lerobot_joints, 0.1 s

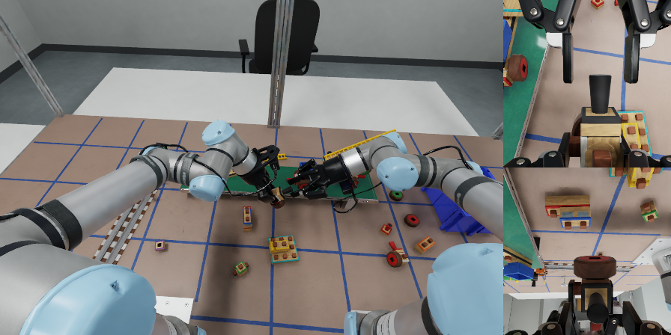R joints 86 -94 120 -96 -35 69, 395 -48 255, -13 84 -53, -99 -13 4, 48. L joints -102 -85 -120 -53 60 65, 392 9 220, 3 -53 -85, -99 -13 5, 43. Camera -110 57 897, 67 3 -74, 6 -100 1
{"right_j1.pos": 85.6, "right_j2.pos": -94.3, "right_j3.pos": 119.5, "right_j4.pos": -96.1, "right_j5.pos": -34.6, "right_j6.pos": 68.8, "right_grip.pos": 55, "left_j1.pos": -102.5, "left_j2.pos": -85.1, "left_j3.pos": -120.2, "left_j4.pos": -52.8, "left_j5.pos": 59.8, "left_j6.pos": 65.3, "left_grip.pos": 49}

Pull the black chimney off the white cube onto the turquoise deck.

{"right_j1.pos": 86.7, "right_j2.pos": -93.8, "right_j3.pos": 120.5, "right_j4.pos": -99.0, "right_j5.pos": -34.2, "right_j6.pos": 70.5, "right_grip.pos": 54, "left_j1.pos": -102.5, "left_j2.pos": -85.1, "left_j3.pos": -120.2, "left_j4.pos": -52.9, "left_j5.pos": 59.8, "left_j6.pos": 65.3, "left_grip.pos": 4}
